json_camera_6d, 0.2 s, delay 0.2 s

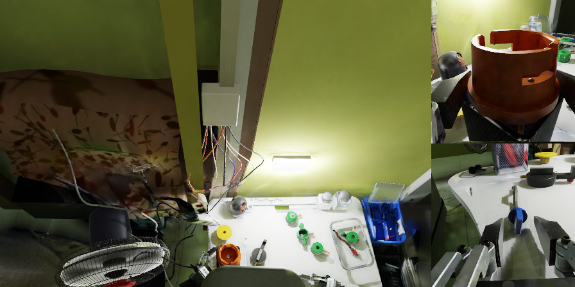R 273 477 1210, -93 -13 35, 29 -83 47, 34. L 47 369 1159, 75 -52 40, 65 66 -37, 82. Camera 1300, 0 -49 -87
{"right": {"position": [0.273, 0.477, 1.210], "rotation": [-0.231, -0.535, -0.812, 0.290, -0.835, 0.468], "gripper": 0.034}, "left": {"position": [0.047, 0.369, 1.159], "rotation": [0.067, -0.540, -0.839, 0.654, 0.659, -0.372], "gripper": 0.082}}

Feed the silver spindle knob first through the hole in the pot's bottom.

{"right": {"position": [0.270, 0.478, 1.211], "rotation": [-0.231, -0.537, -0.812, 0.289, -0.834, 0.470], "gripper": 0.030}, "left": {"position": [0.047, 0.369, 1.159], "rotation": [0.067, -0.540, -0.839, 0.654, 0.659, -0.371], "gripper": 0.041}}
